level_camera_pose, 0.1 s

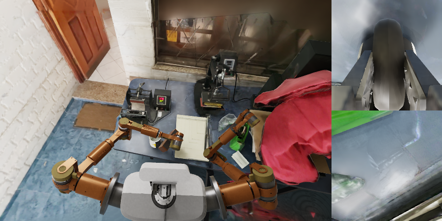R 482 1118 552, 2 100 0, -72 1 -69, 84. L 0 1167 501, -33 92 21, -57 -2 -82, 16. Camera 1265, 1 83 56, 100 -1 0
R621779388502600500428501431084 L500792375467592521443498418016

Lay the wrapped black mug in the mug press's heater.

L499789375467592522443499418000
